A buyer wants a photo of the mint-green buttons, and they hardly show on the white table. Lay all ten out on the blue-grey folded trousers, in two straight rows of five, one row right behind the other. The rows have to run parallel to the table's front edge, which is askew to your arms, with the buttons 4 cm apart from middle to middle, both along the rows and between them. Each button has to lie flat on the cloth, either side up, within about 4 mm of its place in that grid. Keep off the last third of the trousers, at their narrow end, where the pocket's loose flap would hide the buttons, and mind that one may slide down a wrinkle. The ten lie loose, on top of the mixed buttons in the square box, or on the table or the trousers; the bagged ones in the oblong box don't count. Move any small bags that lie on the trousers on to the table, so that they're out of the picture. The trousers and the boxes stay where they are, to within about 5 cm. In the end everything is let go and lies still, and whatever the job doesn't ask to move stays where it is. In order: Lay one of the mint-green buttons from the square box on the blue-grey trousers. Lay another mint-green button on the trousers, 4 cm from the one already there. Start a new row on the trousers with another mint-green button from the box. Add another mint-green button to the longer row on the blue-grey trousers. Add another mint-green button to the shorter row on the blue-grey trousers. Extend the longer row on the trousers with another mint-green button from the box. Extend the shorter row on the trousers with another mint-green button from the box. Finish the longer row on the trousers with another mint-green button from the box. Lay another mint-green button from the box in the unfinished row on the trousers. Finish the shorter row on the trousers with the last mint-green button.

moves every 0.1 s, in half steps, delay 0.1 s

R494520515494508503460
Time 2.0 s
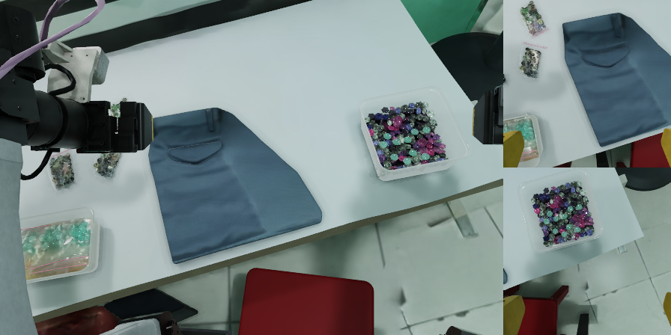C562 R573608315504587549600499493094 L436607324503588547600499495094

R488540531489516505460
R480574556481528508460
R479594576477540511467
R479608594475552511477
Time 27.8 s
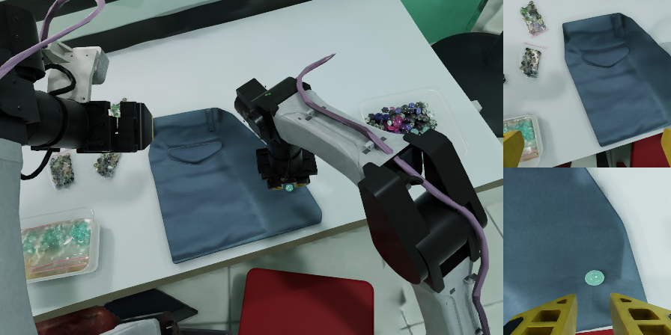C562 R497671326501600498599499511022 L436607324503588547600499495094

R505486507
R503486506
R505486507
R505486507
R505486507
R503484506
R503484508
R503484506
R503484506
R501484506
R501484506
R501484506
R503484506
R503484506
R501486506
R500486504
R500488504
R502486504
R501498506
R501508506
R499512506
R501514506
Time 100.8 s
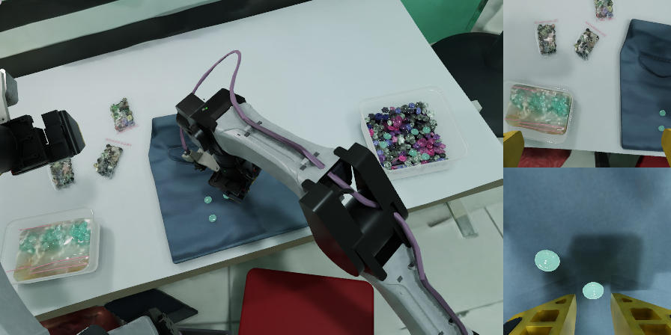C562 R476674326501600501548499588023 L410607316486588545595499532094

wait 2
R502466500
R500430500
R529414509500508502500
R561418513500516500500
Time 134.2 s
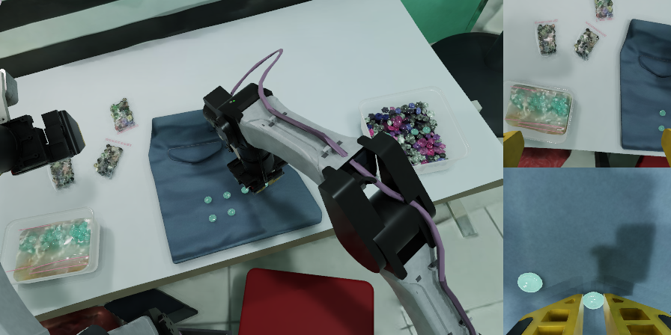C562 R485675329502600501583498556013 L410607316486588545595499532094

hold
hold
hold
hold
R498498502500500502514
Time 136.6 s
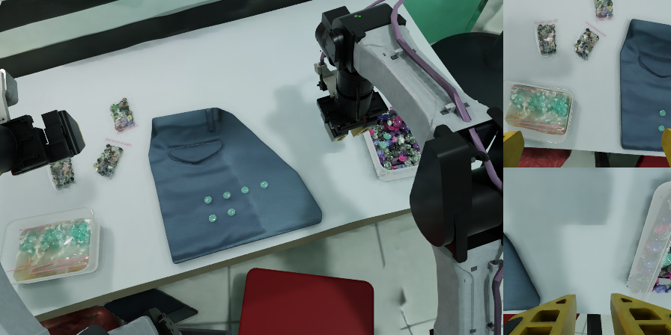C562 R529656345501600500596499528023 L410607316486588545595499532094

R605474532502508498500
R592498526498506498500
R582524523494506497500
R553554516492504497500
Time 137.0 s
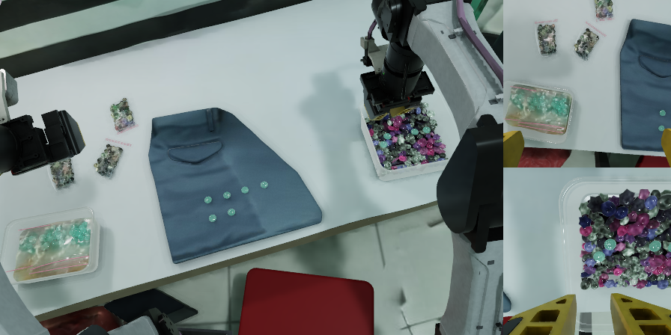C562 R547652351500600504598499519023 L410607316486588545595499532094

R527572511492502497500
R505572509
R495570509
R493562511
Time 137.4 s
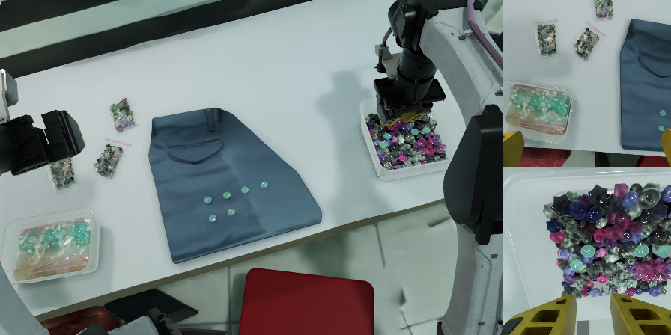C562 R550660351500600501599500516023 L410607316486588545595499532094

R493556509
R495542508
R499530508
R501524506
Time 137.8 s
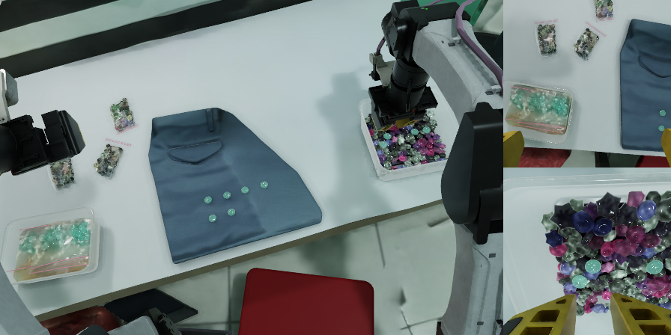C562 R549664352500600502599499517023 L410607316486588545595499532094

R502522502
R502522500
R502522500
R502520500
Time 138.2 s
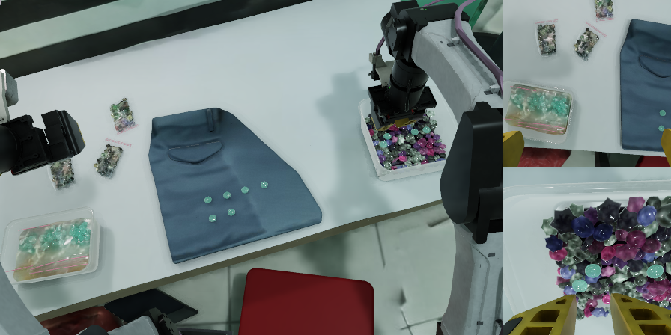C562 R549665353500600502599499517023 L410607316486588545595499532094

R500514500
R500512500
R500512500
R502512498
R502512498
R502512498
R500510498
R500510498
R500510498
R500510498
R500510498
R502510498
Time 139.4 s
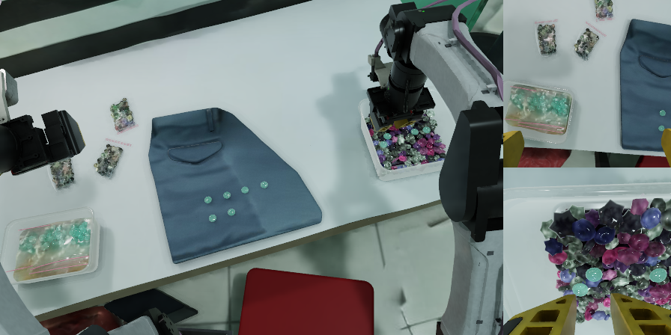C562 R549666353500600501598500517023 L410607316486588545595499532094

R500508498
R502504498
hold
hold
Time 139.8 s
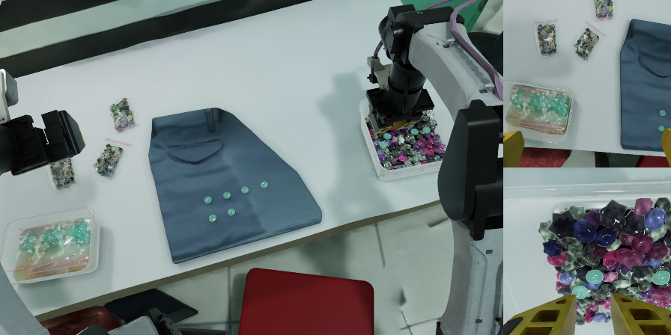C562 R549666353500600501598500517023 L410607316486588545595499532094

R502514498
R502522498
R504526498
R504522500
R504522502
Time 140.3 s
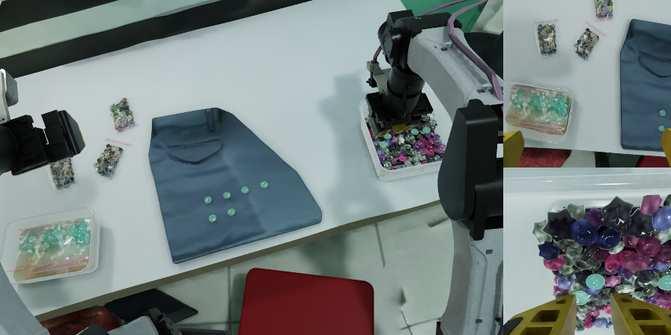C562 R549669352500600500598500517023 L410607316486588545595499532094

R504516502
R504516502
R504516502
R504516500
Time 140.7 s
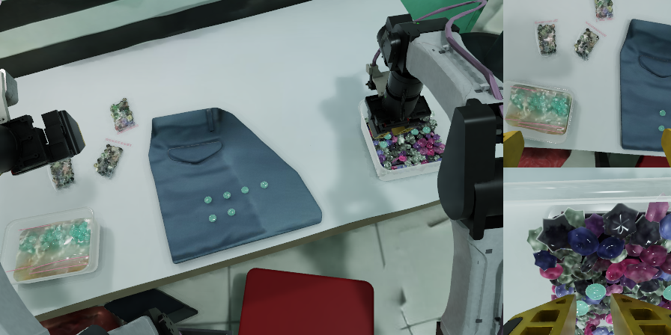C562 R549671352500600501598500517023 L410607316486588545595499532094

R504516498
R504514498
R504512498
R504508500
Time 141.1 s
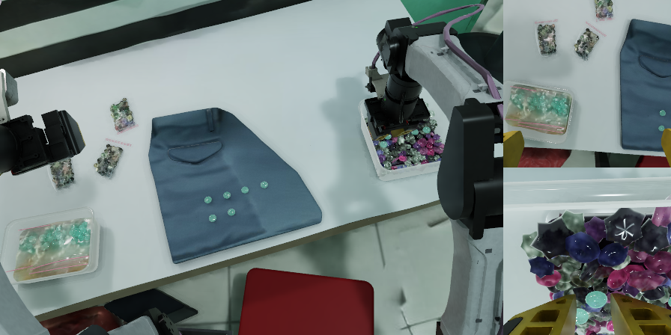C562 R549673352500600501598500517023 L410607316486588545595499532094

R504506500
R504504500
R504504498
R504504498
R504504498
R504504498
R504504498
R504504498
R504504498
R502504500
R502504500
R502504498500500500486
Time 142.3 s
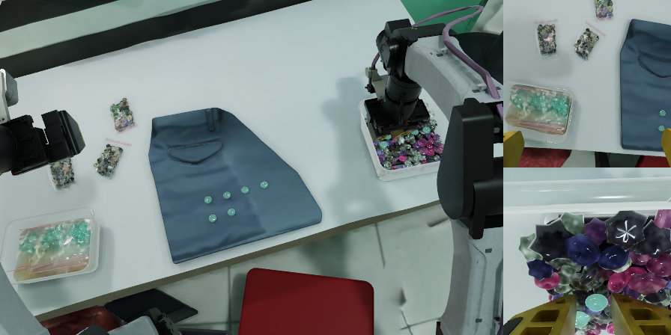C562 R549674352500600501598500517023 L410607316486588545595499532094

R502502500500500500486
R500502498500500500492
hold
hold
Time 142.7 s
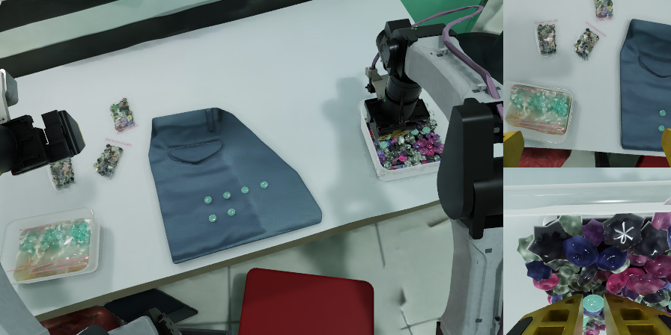C562 R549674352501600501598499517013 L410607316486588545595499532094

hold
R498468498498500502505
R498434498
R503396494500496502500
R505370489500492500500
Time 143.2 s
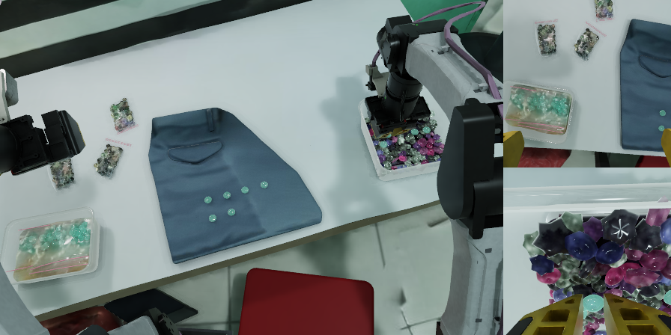C562 R549670353501600501598499517013 L410607316486588545595499532094

R457392457498484500500
R407418429496476500500
R363450410496468502500
R337466409498466502500
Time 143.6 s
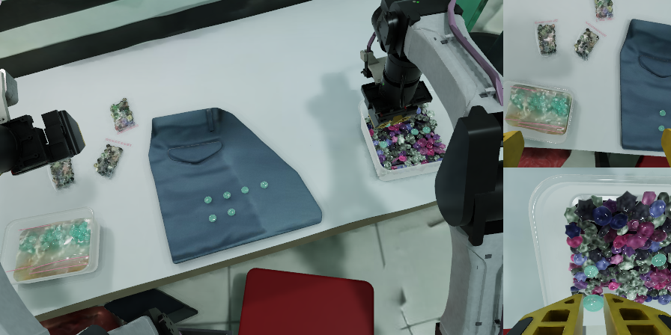C562 R542659349502600501597498525013 L410607316486588545595499532094

R342482418502472502500
R353490431506478505500
R362494440508482505500
R367490449509484507500
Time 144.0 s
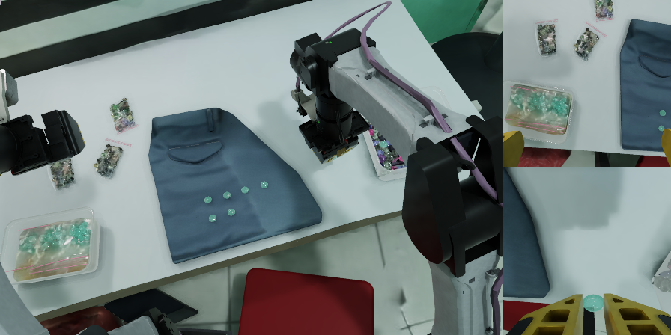C562 R513662333504600496588498547013 L410607316486588545595499532094

R374488454509484507500
R384492455507486507500
R396498460505488507500
R401502467503490506500
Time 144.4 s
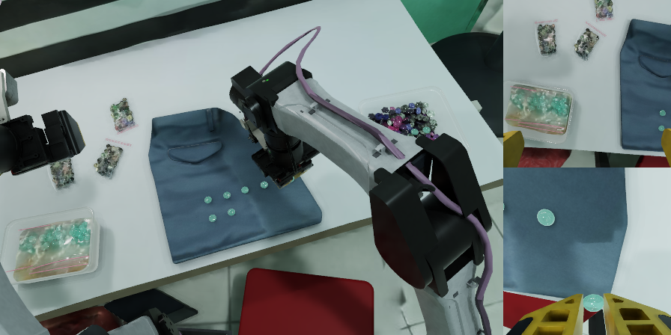C562 R495663323503600500581497558013 L410607316486588545595499532094

R410504476503492506500
R416502479503492506500
R433506484503494506500
R447510488503494506500
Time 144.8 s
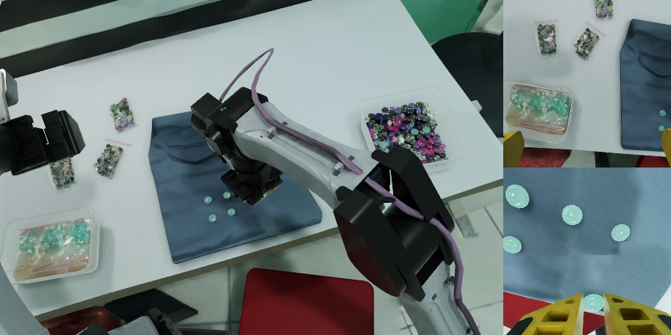C562 R482667318503600500577497564013 L410607316486588545595499532094

R466514496501496506500
R478516502501498506500
R486510502
R490504501
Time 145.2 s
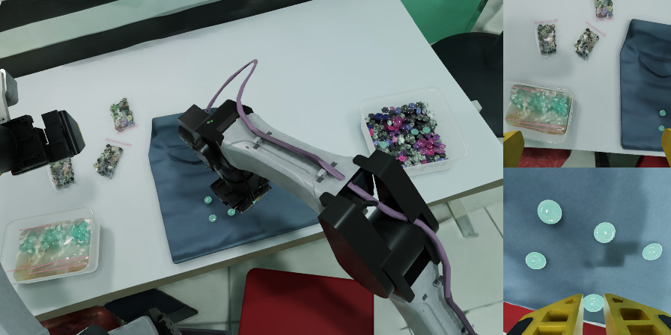C562 R479670318502600501575497566013 L410607316486588545595499532094

R492500499
R492496497
R494496497
R494496495
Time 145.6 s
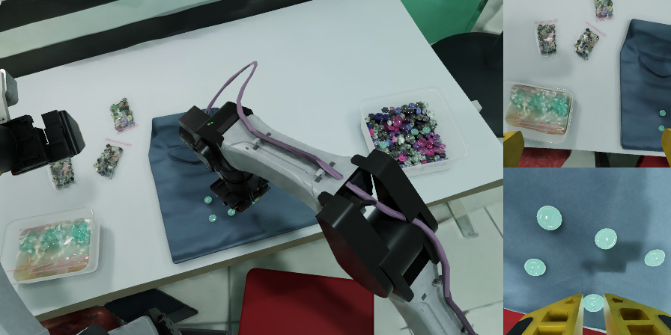C562 R479670318502600502575498566013 L410607316486588545595499532094

R494496495
R494496495
R494494495
R494494495
R494494495
R494496495
R494494495
R494496495
R496494496
R496496496
R496496496
R496496496
R496494498
R496494496
R496496498
R496496498
R496494498
R496494498
R496496498
R496504498
R496510498
R494516497
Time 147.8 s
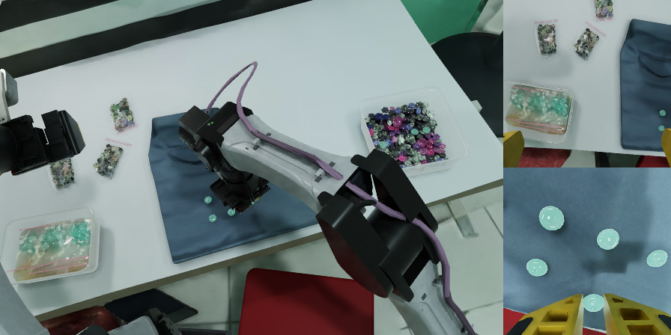C562 R479671318501600501575498566013 L410607316486588545595499532094

R494518495
R492520497
R492520497
R490516497
